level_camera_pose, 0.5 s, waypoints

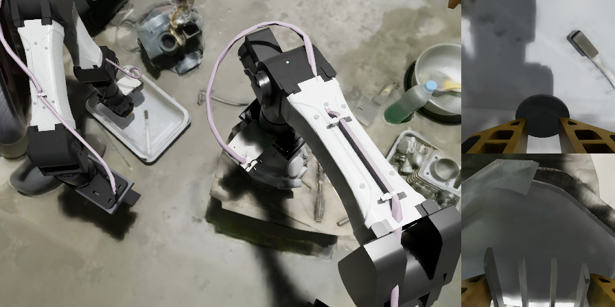R 79 601 207, 2 100 1, -72 1 69, 65. L -355 983 429, -2 100 -2, 81 0 -59, 21. Camera 1064, 0 96 27, 100 0 0
R520650302502600501428501569065 L411746357498600498581500441021

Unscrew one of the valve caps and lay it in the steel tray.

R518650300501600500421501561024 L410757358501600498580498440000
